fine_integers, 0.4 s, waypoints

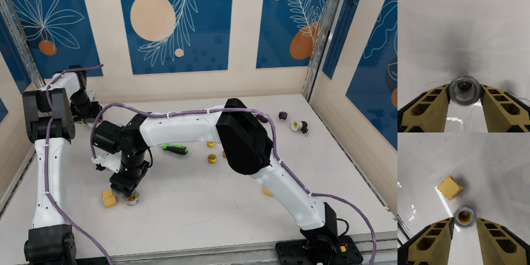R 214 178 58, 12 26 -96, 91 -41 1, 36. L 576 363 40, 34 3 -94, 8 -100 0, 47. Camera -297 19 676, 77 -7 -64, -9 -100 0
21414,17844,5840,-24922,-16072,-3696,3630,57609,36258,4019,-30734,-1222,-5473,4730

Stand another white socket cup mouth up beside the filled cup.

26165,12345,9306,-25529,-14773,-4322,4122,51741,36183,10868,-30778,2164,-6358,4274
